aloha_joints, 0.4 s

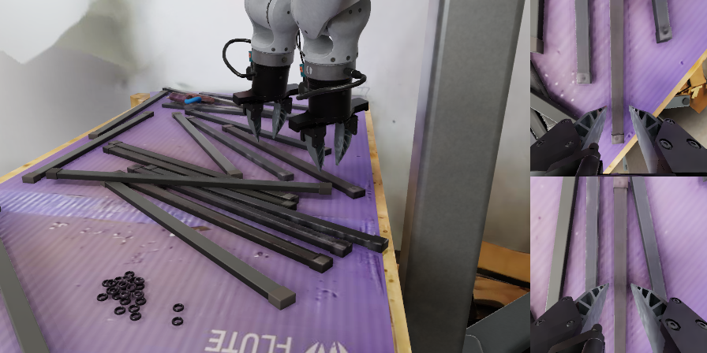R joints -72 -68 28 -53 115 -2 -51, 303 -204 33, 8 -16 -98, -76 -65 5, 34. L joints 69 -83 0 -57 -61 42 21, 167 -49 34, -2 -14 -99, -75 -66 11, 35. Camera 138 737 314, 16 -92 -36, -98 -18 0
[1.207, -1.450, 0.006, -0.998, -1.072, 0.728, 0.365, 0.42, -1.260, -1.186, 0.494, -0.933, 1.999, -0.039, -0.886, 0.41]

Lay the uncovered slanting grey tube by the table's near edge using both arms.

[1.207, -1.502, 0.032, -0.881, -1.050, 0.681, 0.306, 0.42, -1.241, -1.246, 0.483, -0.806, 1.989, -0.019, -0.825, 0.41]
